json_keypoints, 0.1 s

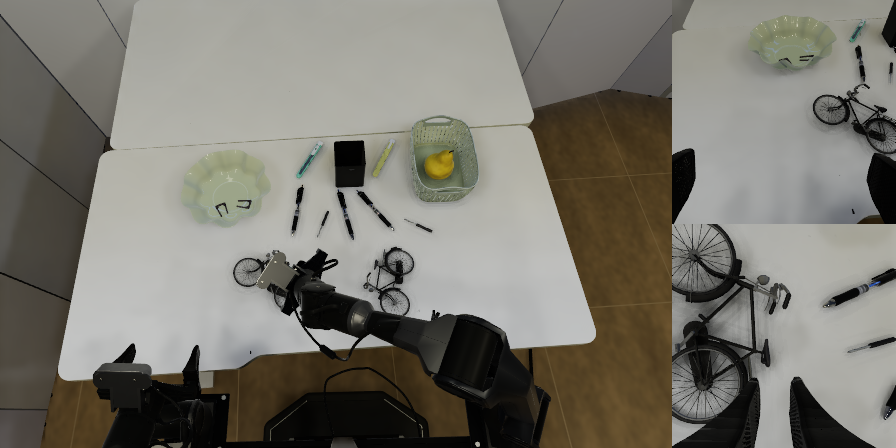R 284 102 93, 52 25 -81, 77 -55 32, 15. L 101 311 230, 84 2 -54, -2 -100 -6, 100. Camera 3 14 960, 42 0 -91, -1 -100 -1
{"right": {"points": [221.8, 71.5, 190.6, 270.8, 111.5, 87.1, 298.0, 92.1, 98.5]}, "left": {"points": [0.1, 308.8, 294.1, 100.2, 251.0, 226.3, 102.4, 370.3, 233.1]}}

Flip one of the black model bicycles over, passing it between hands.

{"right": {"points": [224.2, 85.8, 182.8, 275.5, 123.7, 79.7, 302.1, 105.4, 92.0]}}
